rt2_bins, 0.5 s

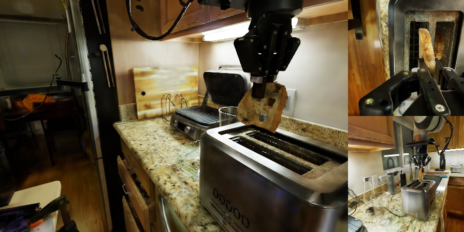R 530 -144 300, 1 3 -100, 100 0 1, 15. Camera 249 -345 351, 44 84 -30, 88 -47 -2

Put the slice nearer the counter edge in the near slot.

0 129 121 127 128 128 127 212
